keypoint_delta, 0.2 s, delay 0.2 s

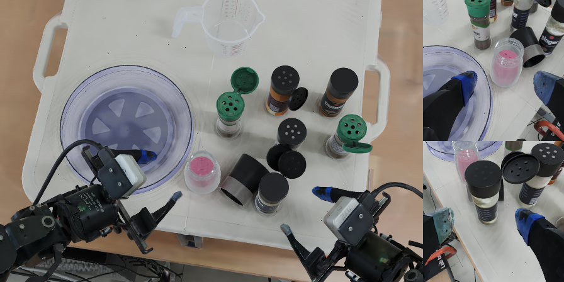R 124 810 152, -67 43 61, 68 1 74, 61. L -65 806 199, 75 44 49, 55 0 -84, 59. Camera 911, 0 96 30, 100 0 0

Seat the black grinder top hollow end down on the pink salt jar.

R500510508501503492488501491 L501504489503493508491493511
